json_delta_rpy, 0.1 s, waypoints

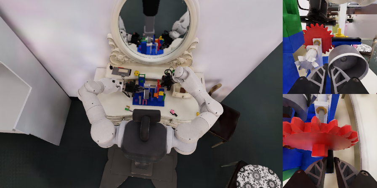R 494 -124 89, 8 50 -86, 100 0 9, 15. L 443 15 93, -1 -97 -24, -100 1 0, 1. Camera -199 12 1242, 47 2 -88, 6 -100 1

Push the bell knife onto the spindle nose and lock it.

{"right": {"position": {"x": -0.3, "y": 0.0, "z": -0.5}, "rotation": {"roll": 0.1, "pitch": -0.3, "yaw": 0.0}, "grip": 0.15}, "left": {"position": {"x": -1.2, "y": -0.8, "z": 2.6}, "rotation": {"roll": 0.3, "pitch": -4.5, "yaw": 0.0}, "grip": 0.00}}
